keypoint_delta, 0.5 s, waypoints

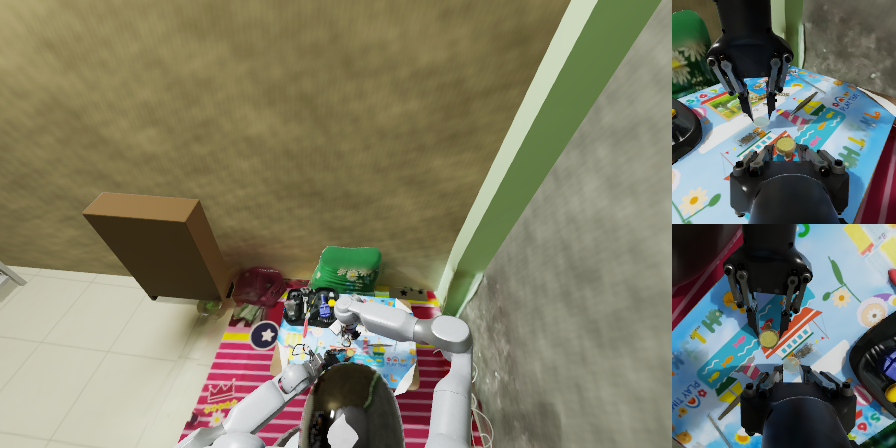R 97 1238 535, 10 99 8, -68 1 73, 24. L 85 1262 478, 67 54 51, 60 0 -80, 33. Camera 1274, 2 71 70, 100 -3 0

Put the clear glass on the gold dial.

R505504473496499504507499496 L500500500497499505503499497
